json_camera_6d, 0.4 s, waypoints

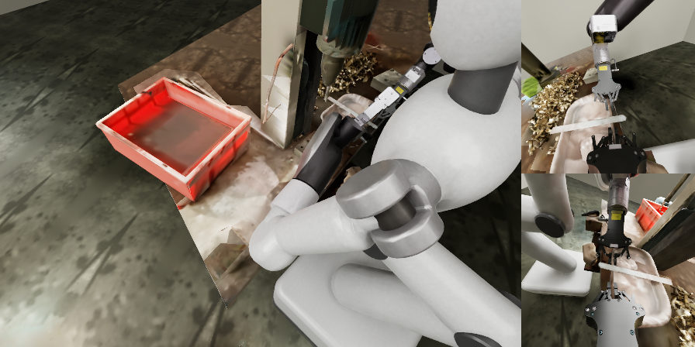R 398 -195 1015, -67 73 14, -71 -68 16, 7. L 347 -154 983, 51 -20 84, 64 74 -21, 6. Camera 788, 0 -59 -81
{"right": {"position": [0.398, -0.195, 1.015], "rotation": [-0.215, -0.011, -0.977, -0.713, -0.682, 0.164], "gripper": 0.007}, "left": {"position": [0.347, -0.154, 0.983], "rotation": [0.577, -0.643, -0.504, 0.637, 0.740, -0.214], "gripper": 0.006}}

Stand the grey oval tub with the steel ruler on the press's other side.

{"right": {"position": [0.422, -0.228, 1.063], "rotation": [-0.221, -0.009, -0.975, -0.712, -0.682, 0.167], "gripper": 0.000}, "left": {"position": [0.372, -0.187, 1.028], "rotation": [0.579, -0.638, -0.507, 0.636, 0.743, -0.209], "gripper": 0.000}}
